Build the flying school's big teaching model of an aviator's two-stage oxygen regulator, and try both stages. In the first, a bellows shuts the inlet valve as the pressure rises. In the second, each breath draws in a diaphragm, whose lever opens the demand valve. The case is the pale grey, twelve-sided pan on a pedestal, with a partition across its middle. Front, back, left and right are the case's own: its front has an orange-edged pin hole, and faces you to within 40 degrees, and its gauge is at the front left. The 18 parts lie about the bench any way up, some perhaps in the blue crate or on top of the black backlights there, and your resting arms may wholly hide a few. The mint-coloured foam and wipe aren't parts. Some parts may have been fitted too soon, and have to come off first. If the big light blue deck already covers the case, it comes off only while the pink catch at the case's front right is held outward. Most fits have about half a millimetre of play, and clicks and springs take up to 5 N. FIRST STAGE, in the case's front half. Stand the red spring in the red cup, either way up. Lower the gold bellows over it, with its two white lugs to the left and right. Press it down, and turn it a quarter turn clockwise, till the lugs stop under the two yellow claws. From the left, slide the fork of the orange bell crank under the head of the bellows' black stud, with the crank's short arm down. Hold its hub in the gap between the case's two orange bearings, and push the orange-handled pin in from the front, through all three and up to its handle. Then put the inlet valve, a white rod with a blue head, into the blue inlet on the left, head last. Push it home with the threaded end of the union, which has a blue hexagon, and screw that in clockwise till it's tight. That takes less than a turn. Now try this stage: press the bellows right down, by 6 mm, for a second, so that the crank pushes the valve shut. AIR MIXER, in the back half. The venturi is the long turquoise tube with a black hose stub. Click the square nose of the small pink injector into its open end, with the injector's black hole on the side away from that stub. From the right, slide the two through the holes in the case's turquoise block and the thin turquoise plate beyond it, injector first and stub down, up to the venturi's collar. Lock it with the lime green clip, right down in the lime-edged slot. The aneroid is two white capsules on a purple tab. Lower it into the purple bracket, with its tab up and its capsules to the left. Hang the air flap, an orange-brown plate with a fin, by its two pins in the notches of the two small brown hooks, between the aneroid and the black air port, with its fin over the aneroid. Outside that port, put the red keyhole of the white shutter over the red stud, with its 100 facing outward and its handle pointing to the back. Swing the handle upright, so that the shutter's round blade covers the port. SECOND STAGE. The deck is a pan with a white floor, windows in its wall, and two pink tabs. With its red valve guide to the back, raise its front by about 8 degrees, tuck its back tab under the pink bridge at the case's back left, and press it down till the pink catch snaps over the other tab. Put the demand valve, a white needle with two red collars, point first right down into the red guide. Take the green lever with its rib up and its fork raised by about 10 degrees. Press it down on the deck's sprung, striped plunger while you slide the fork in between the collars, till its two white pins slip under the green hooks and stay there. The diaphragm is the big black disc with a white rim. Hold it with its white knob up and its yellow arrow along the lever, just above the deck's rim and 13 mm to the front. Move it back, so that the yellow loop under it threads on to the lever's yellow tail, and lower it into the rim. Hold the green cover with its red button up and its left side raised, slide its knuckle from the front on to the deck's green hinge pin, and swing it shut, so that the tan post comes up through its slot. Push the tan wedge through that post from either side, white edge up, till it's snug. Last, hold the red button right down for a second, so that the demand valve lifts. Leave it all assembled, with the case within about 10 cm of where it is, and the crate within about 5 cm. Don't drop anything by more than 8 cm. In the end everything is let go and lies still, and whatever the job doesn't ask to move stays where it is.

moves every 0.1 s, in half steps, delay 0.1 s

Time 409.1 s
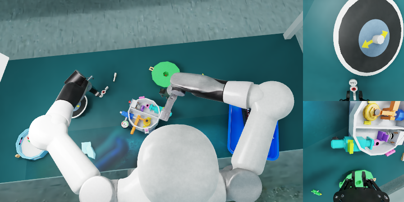C569 R512777362479596519408474529018e589678317 L416804380516597516430500571023e407703301

hold
hold
hold
L500492502504494494500
L500484502509490488500
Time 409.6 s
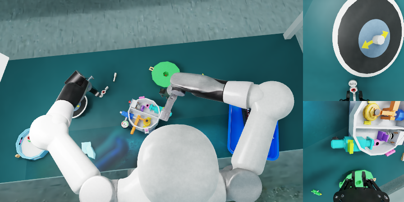C569 R512777362479596519408474529018e589678317 L416804381517597517429500570023e407703300

L498472500513486481500
L500462502517482477500
L496460502517480475500
L498460502517480473500
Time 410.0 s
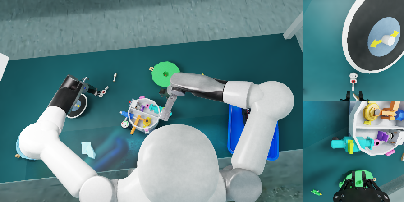C569 R512777362479596519408474529018e589678317 L417799381528592529422504562023e399702293

L498462500517478473500
L498464498517478475500
L498464498517480475500
L500464498517480473500
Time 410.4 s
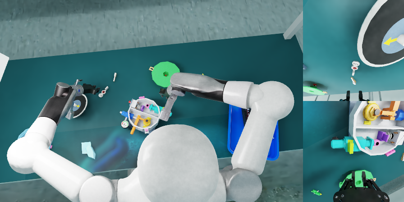C569 R512777362479596519408474529018e589678317 L417791382538582544415511552023e392702283

L498470498513476475500
L498474498511474474500
L500476500511474474500
L498480498509474476500
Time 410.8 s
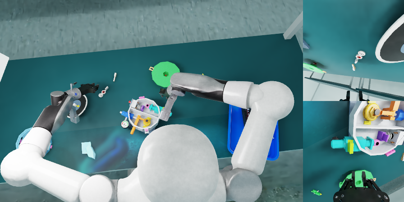C569 R512777362479596519408474529018e589678317 L418783383543566562410525537023e387704273

L500482498507474476500
L502484498505474476500
L502486498503472476500
L502488498503472476500
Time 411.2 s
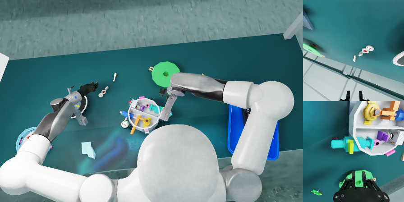C569 R512777362479596519408474529018e589678317 L418779384540554574410540520023e384705267

L502492498503472478500
L502494498501472478500
L506494498499472478500
L504496500499472478500
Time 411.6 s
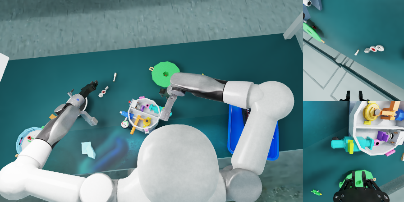C569 R512777362479596519408474529018e589678317 L418777384532547583416555501023e383706263

L506498500497472476500
L504500498495472478500
L506500500497472478500
L506500500497472478500
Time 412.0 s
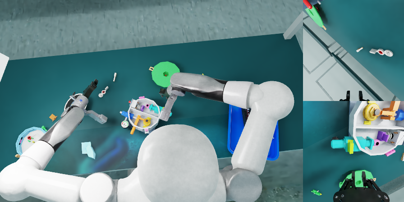C569 R512777362479596519408474529018e589678317 L418776385520544588429568482023e383707263

L508502500493474478500
L508500502493474478500
L508502502495472478500
L510504500493474476500e506518508
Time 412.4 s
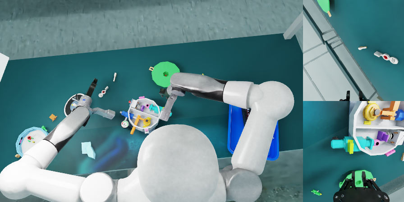C569 R512777362479596519408474529018e589678317 L418776385508545589447578465023e384709264

L510506500491474476500e506518508
L506506500491474476500
L510508500489476475500
L508506502489476475500
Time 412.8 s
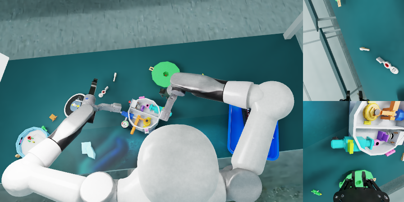C569 R512777362479596519408474529018e589678317 L419778385498550586471582451023e385711266

L510506504489476475500
L508508502489476475500
L504508504489478475500
L502510504487478475500
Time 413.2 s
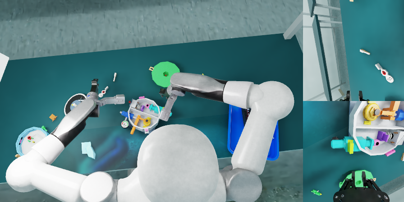C569 R512777362479596519408474529018e589678317 L420780386493559581497581441023e387713270

L502512504485478473500
L504512502485480473500
L500514502485480473500
L502516504485482473500
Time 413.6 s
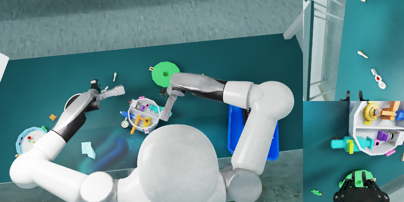C569 R512777362479596519408474529018e589678317 L420783386494569572522571434023e388715273

L500516504483482473500
L500518502483484473500
L500518504483484471500
L500520502483484471500
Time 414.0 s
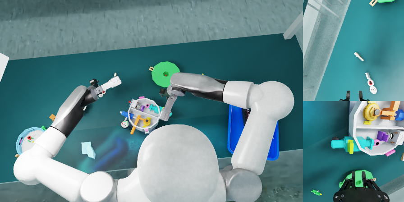C569 R512777362479596519408474529018e589678317 L421787386501578562545555430023e390716275

L500518504483486471500
L500520502481486471500
L498520504483486471500
L500520504483486471500e515520517
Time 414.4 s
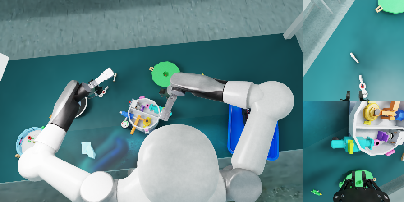C569 R512777362479596519408474529018e589678317 L422791386513585551562533429023e392718278

L500524502481484473500
L504526502481484471500
L504532506485488475500
L502536508489490481500
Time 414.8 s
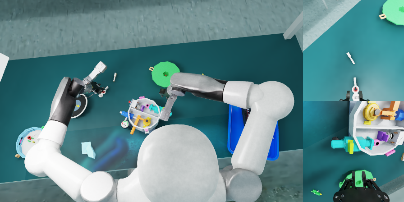C569 R512777362479596519408474529018e589678317 L423795386525587543573512433023e395721282

L504530504491492486500
L502524504496496492500
L502520506
L504518504
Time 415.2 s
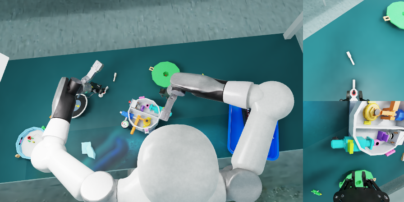C569 R512777362479596519408474529018e589678317 L423802387532586539577500437023e399724286

L502514504
L500516502
L500516502
L500518502
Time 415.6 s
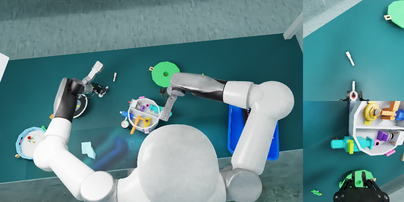C569 R512777362479596519408474529018e589678317 L424804388533586539578499437023e400726287

L498512502
L498506500
hold
hold
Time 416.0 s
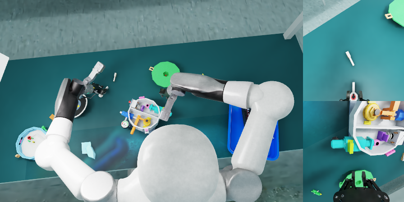C569 R512777362479596519408474529018e589678317 L424806388533586539578499437023e401726287

L500512504
L504522508498500502500
L504518504
L506512504
L502512506
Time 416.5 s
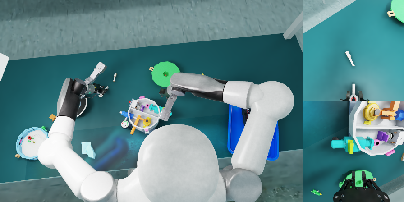C569 R512777362479596519408474529018e589678317 L425809389532587538578499437023e403727289

L506514506
L504508502
L502510502
L502512504
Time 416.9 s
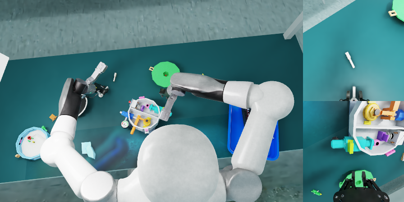C569 R512777362479596519408474529018e589678317 L425811390532586538578499437023e405728291

L506514504
L504510502
L500506498500500500477
L498502498500500500477
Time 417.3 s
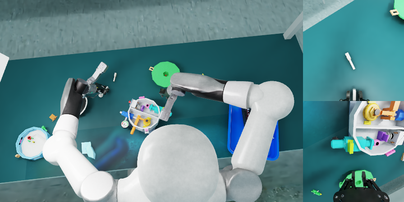C569 R512777362479596519408474529018e589678317 L426813391532587538578499437017e407729292

L498500500500500500489
L498500500500500500495
L498500500500500500495
L500500500500500500495
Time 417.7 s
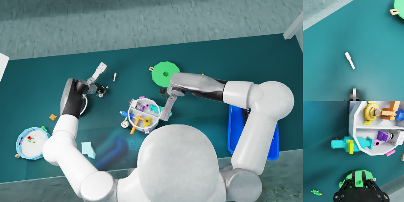C569 R512777362479596519408474529018e589678316 L426813391532586538578499437006e406729292

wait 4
R512478491494502504519 L500476500
R523458479488504505519 L500452500
R535426472481508511512 L514428499502500492495
R544410462475508515500 L528418493503500482495
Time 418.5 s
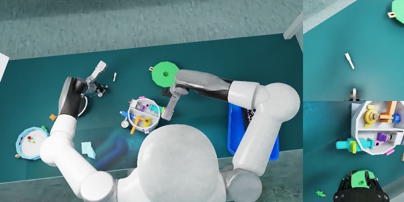C569 R515772358476596512409474533035e594677314 L427807390533586538578498437006e404727290

R541416472481508513500 L535436488503502478495
R533430476486508509500 L537454486503500478495
R531436473484506509500 L541466482503500476495
R521454485490504508500e529500477 L527476487503500484495
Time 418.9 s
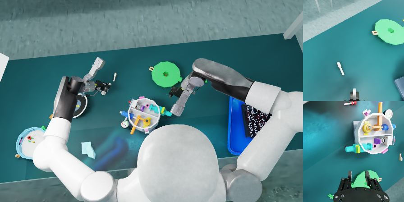C569 R523757350469595498414473542036e605674306 L435795387547579539576487437006e399725286

R521456487490506508500 L527478487501500484495
R525446473484508509500 L539468486503500478495
R529438475483508511500 L541464482503500476495
R519458487490504508500 L525478487501500484495
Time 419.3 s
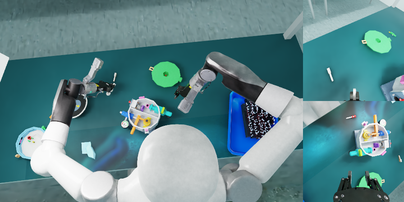C569 R528747345463592488417473549036e611674301 L442789384558571540573476436006e397726282

R521452479483508511500e517484473 L537470486503500478495
R526436459473512515500e526484463 L559450477504500466495
R527442469475514513500 L557452473504500466495
R515458471475512515500 L551456476503500470495e497526470
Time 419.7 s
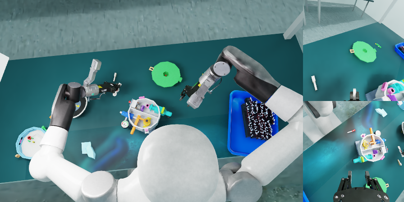C569 R533736338454586476423475558036e616673296 L452781381571557541567463436006e395728277

R511474476481510511500 L541468482503500476495e501524476
R505484480482510509500e511498484 L545466480503500474495
R497488472475510513500e509498488 L551460478501500472495
R499492476482508509500 L541466482501500476495
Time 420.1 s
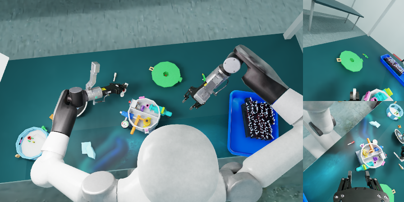C569 R533730332444576467430478568036e620674292 L462772377581541543559452435006e395732272

R497496478482510509500 L541466482503500476495
R491498476475510513500 L549460478503500472495
R493504480479508511500 L543466480503500476495
R493504482480510509500 L543466480503500476495
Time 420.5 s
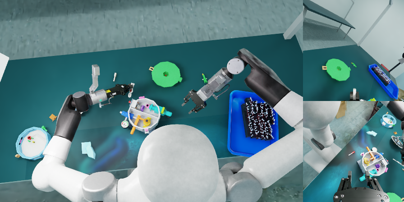C569 R532729327436566460436483575036e622676291 L471765373587524543549443434006e395736269

R491500482475512513500 L549460480501500470495
R495504484479510511500 L545468482501500476495
R497504488479510511500 L545466480503500476495
R495500488475512513500 L549456478503500470495
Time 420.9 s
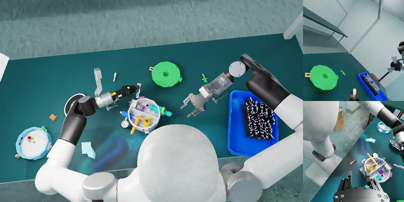C569 R530729324428553456443490582036e624680290 L480757369590507544538436433006e397740266

R496504490480510509500e514532495 L545466480501500476495
R496504492479510511500e514534495 L545466482501500476495e525536487
R496500494477512515500 L549456480503500470495e531542487
R498502496479512511500 L543464480503500474495
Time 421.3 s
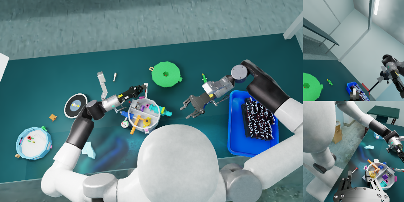C569 R529728322420539455450499587036e627685289 L489749365589489544525432432006e401746264

R500502500475512511500 L543464480503500476495
R500500502471516515500 L547456480503500472495
R506504508469518517500e515538487 L547460478501502472495
R508504510469518517500e515540485 L543464480501502474495
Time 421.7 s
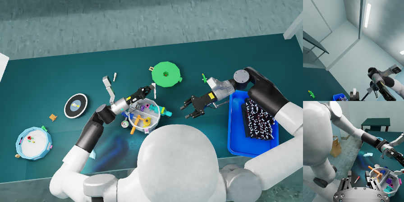C569 R529728323412523458459510591036e629690287 L498741361585471543512430430006e406752263

R511504517469520517500 L527478487501500484495
R513504523469520517500 L510492494
R517504527469520517500
R519506529471522517500
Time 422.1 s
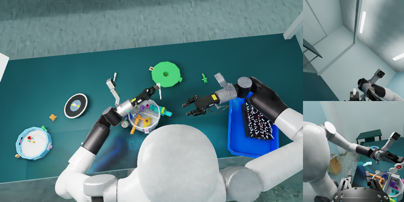C569 R531727326405502468469526592036e631696285 L503737359582463543505429430006e410755262

R515512531471522515500
R510516533471522515500
R498524534471522515500
R490532534471522515500e498532508
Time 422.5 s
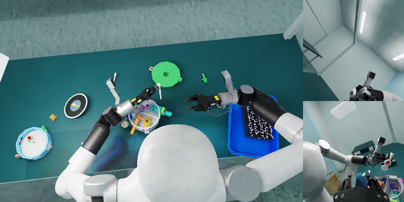C569 R533728333402485485480542589036e632699284 L503737359582463543505429430006e410755262

R478542533471520515500e491536516
R470546535471522517500
R461552530473522515500
R457554528475520513500
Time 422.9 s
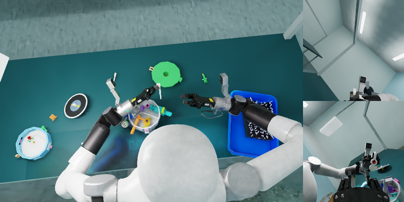C569 R529736342404472507489557581036e630706287 L503737359582463543505429430006e410755262

R467538514482510509500
R469530513486508507500
R467524522488512507500e483534515
R465526516488510507500e485536511
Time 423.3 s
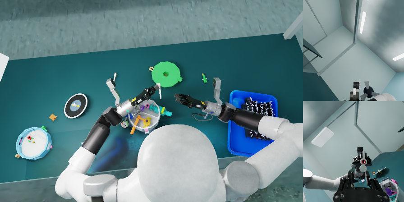C569 R522743347408467520493566574036e626711293 L503737359582463543505429430006e410755262

R475520513490508506500
R478510507494504502500
R480498507
R482492505
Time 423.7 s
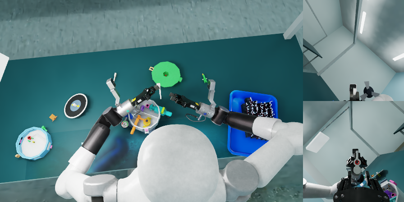C569 R517746349410467527495571571036e623716295 L503737359582463543505429430006e410755262

R484492503
R484492503e496514500
R484492505e496514500
R486496503498500502500
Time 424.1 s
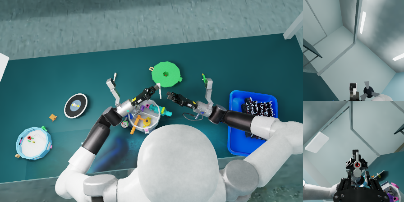C569 R514745350410466527495570571036e622717296 L503737359582463543505429430006e410755262

R488498501
R494498500
hold
hold
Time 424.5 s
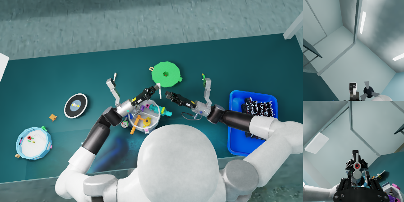C569 R513745351410466527495571570036e622717296 L503737359582463543505429430006e410755262

hold
R484492505
R472488507498500498500
R476486503
R482488503
R482490505
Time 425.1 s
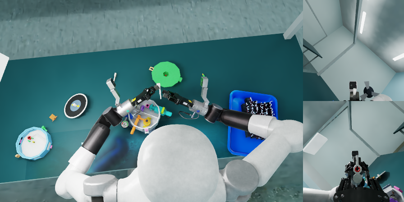C569 R509743352410467528496572570036e621717298 L503737359582463543505429430006e410755262

R482490505
R488492503
R490494504
R488494505
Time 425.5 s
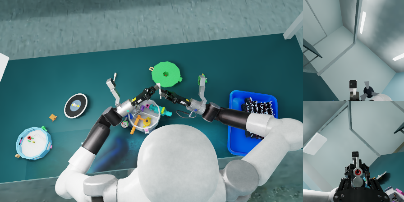C569 R506742353410467528495572570036e619717299 L503737359582463543505429430006e410755262

R486492505
R488492505e498510498
R494494504502500500464e500508496
R500502502500500500464
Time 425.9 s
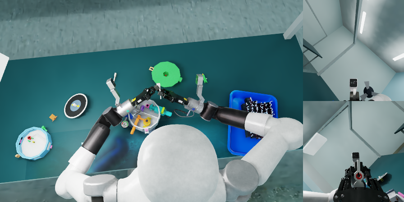C569 R503741353410467527495571570030e619718300 L503737359582463543505429430006e410755262

R502502500500500498477
R502502500500500498477
R500502500500500500477
hold
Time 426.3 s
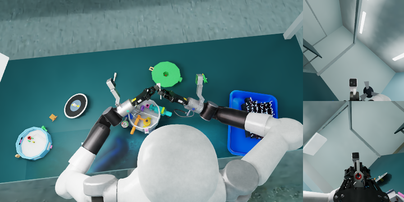C569 R503740353410467527495571570024e619719300 L503737359582463543505429430006e410755262

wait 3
L500502500500500500514
L500502500500500500511
L500500500500500500508
hold
hold
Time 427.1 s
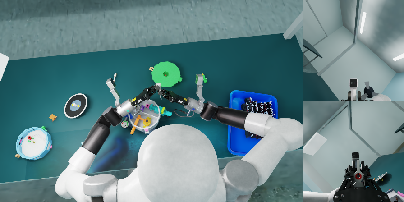C569 R503741353409467527495571570024e619719300 L502737359582463543505429430016e410755262

hold
L486506491
L475512485
L471514487
L484506491
L486504493
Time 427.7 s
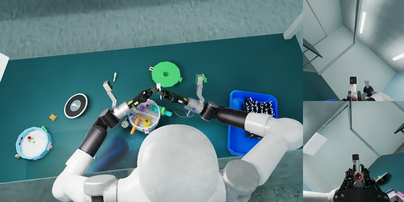C569 R503741353409467527495571570024e619719300 L498739357582463543505429430016e407754259

L484504491
L484506493
L488506493
L488506493
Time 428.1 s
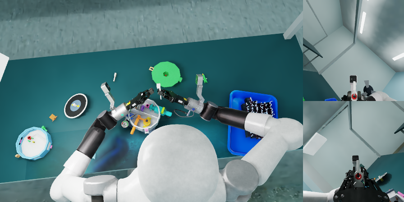C569 R503741353410467527495571570024e619719300 L496740355582463543505429430016e406753258

L486506493
L486504495
L492502498
hold
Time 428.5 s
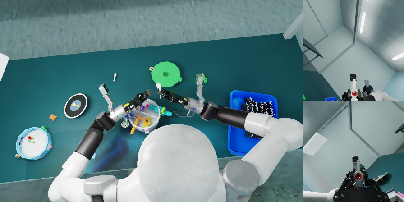C569 R503741353410467527495571570024e619719300 L494741354582463543505429430016e405753256

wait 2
R500508510496506496490
R499518518490510494490
R497530524484514491490 L508494492508504504512
R495540530478518489490 L517488485516508507512
